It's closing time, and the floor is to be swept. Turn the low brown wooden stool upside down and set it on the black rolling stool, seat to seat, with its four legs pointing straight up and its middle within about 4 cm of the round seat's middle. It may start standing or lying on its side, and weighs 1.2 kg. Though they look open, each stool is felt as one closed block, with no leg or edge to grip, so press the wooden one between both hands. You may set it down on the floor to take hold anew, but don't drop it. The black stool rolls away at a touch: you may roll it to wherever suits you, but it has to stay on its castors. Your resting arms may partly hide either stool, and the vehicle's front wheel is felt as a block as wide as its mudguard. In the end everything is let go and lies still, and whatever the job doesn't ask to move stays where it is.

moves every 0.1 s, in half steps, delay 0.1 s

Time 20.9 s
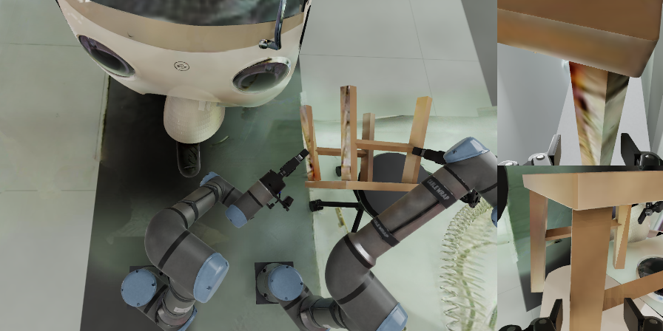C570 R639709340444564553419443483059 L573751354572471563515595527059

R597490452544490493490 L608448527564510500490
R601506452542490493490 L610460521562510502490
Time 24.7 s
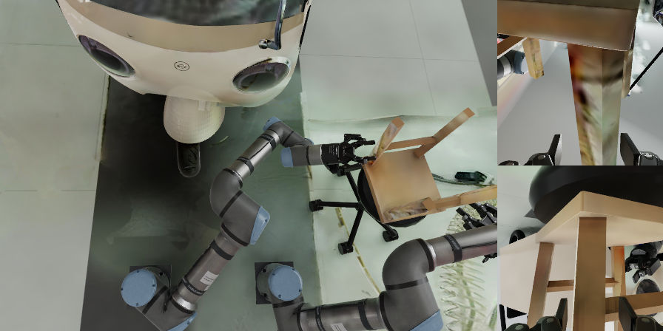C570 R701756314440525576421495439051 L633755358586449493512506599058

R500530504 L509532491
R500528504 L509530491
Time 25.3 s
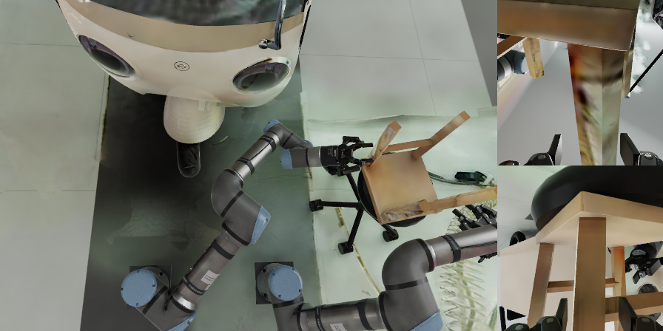C570 R701762315440525576421495439051 L633761358586449493512506599057

R496508502500500500537 L504510492500502500531
R498506500500500500537 L504506492500502502531
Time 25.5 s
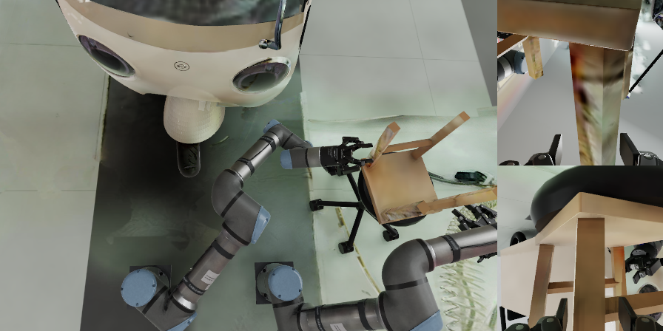C570 R702763315440525576421496439050 L633762358586449493512506599057

R498504500500500500537 L502504492500502502531
R500502498500500500537 L500504494500502502531
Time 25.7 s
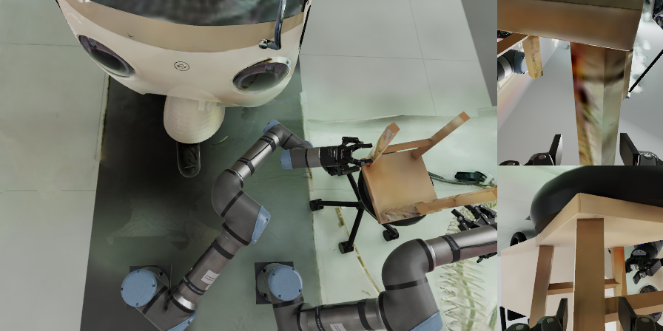C570 R702763315440525576421496439052 L633762358586449492512506599058

R507506492500500500533 L488500503500500500529
R517510485500500498517 L475494514502500500512
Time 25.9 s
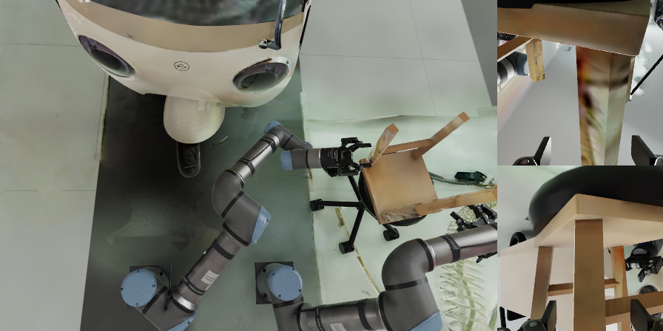C570 R701764315440525576421495439078 L634763357586450492513506599082

R532518474 L455494523
R546528465 L442494532
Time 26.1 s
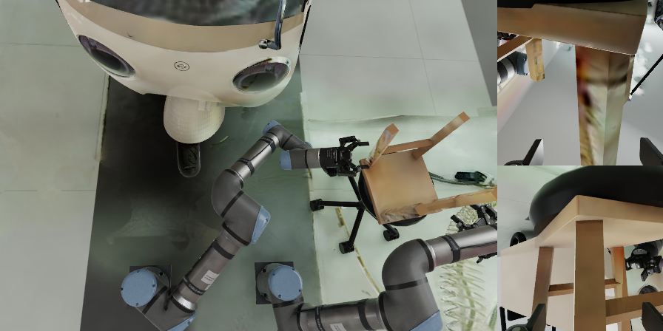C570 R702764314440525576421496439087 L633763357586450492513506599088

R555534457 L430494536
R561538452 L422494541
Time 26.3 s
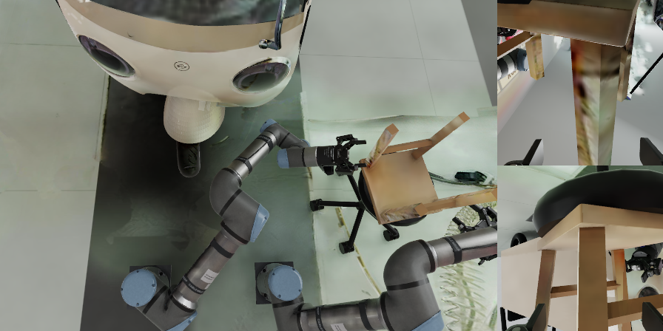C570 R705765312440526576421496439087 L630763359586450491513505599088

R555536455 L428494536
R548532461 L436492534
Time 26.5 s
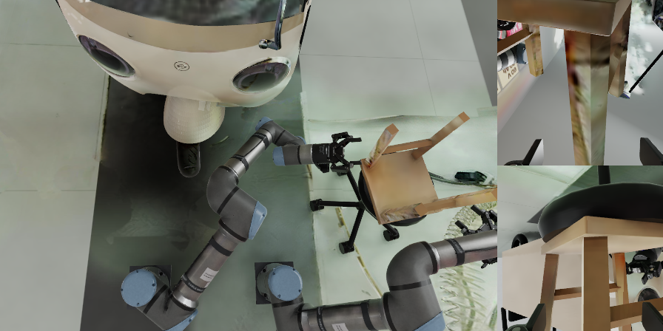C570 R708768310440526576421496439087 L626763361586450491513505599088

R532522472 L453492525
R521514481 L469494516
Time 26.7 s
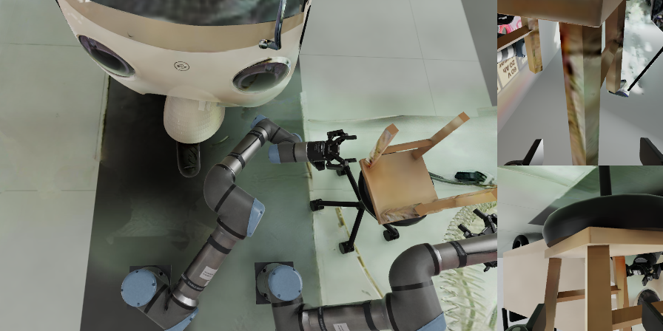C570 R711770307440526576421496439087 L622763363586450491513505599088

R511508489 L481494509
R506506494 L490494507
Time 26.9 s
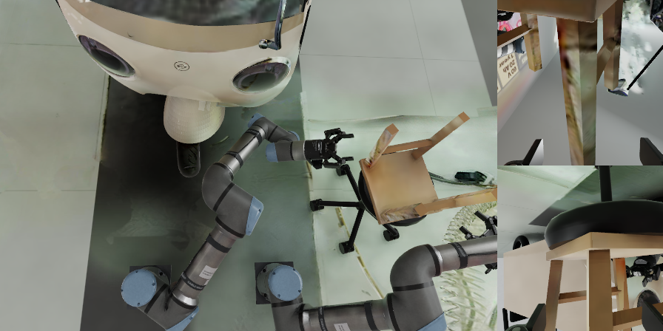C570 R713771306440526576421496439087 L620763364586450491513505599088

R504504496 L494494504
L496494504
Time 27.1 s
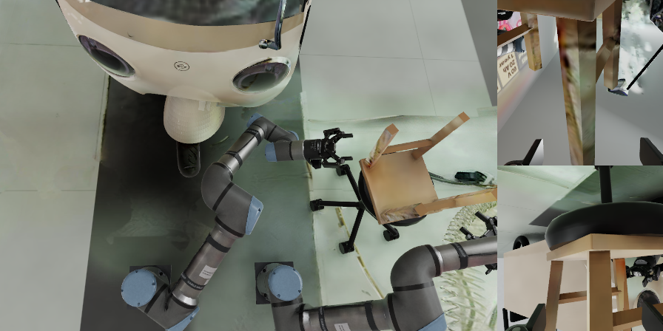C570 R713771306440526576421496439087 L619763364586450491513505599088

L496494502
L496494502
L496494502
L496494502
L496494504
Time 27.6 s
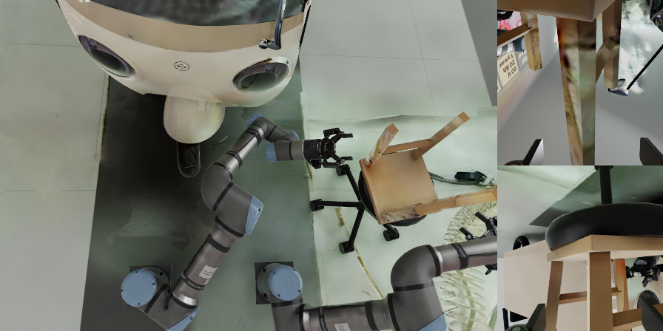C570 R713771305440526576421496439087 L619763364586450491513505599088

L496494504
L498496502
L498496502
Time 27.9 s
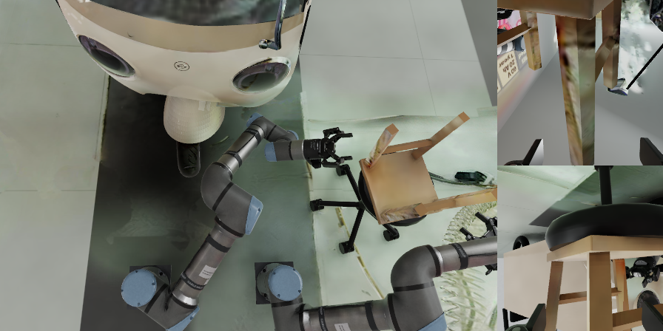C570 R713771305440526576421496439087 L619763364586450491513505599088

hold
hold
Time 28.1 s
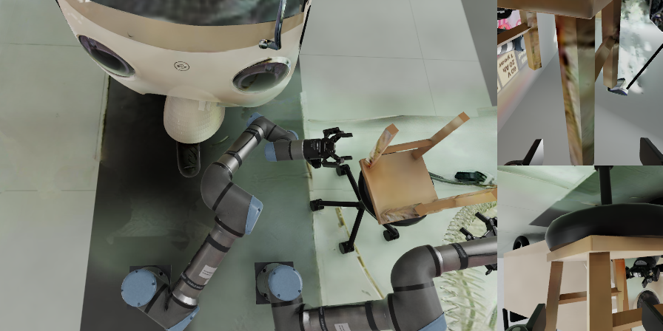C570 R713771305440526576421496439087 L619763364586450491513505599088

hold
hold
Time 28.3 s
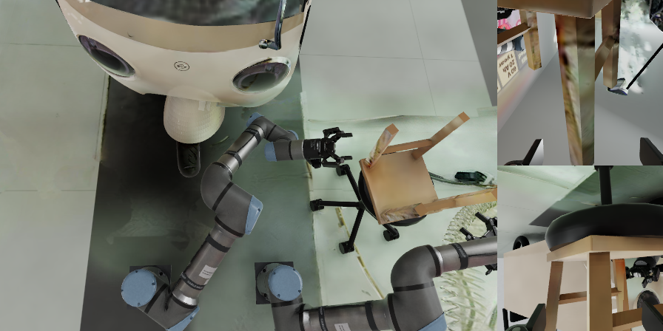C570 R713771305440526576421496439087 L619763364586450491513505599088

hold
hold
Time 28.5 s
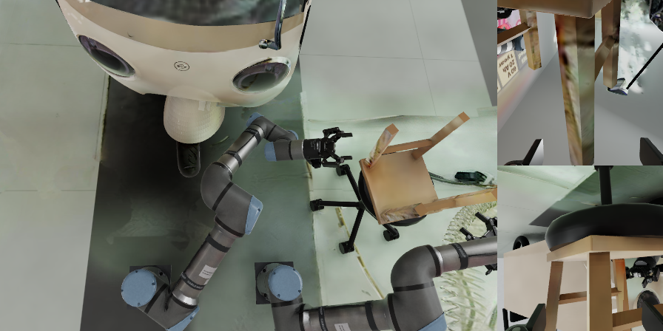C570 R713771305440526576421496439087 L619763365586450491513505599088

hold
hold
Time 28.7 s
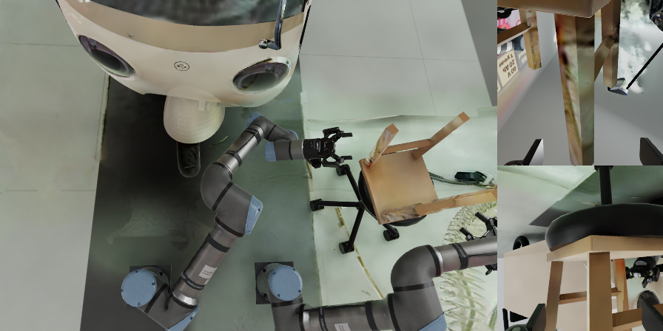C570 R713771305440526576421496439087 L618762365586450491513505599088

hold
hold
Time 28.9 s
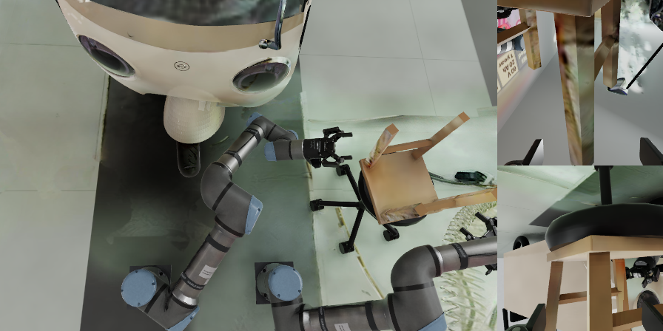C570 R713771305440526576421496439087 L618762365586450491513505599088

done
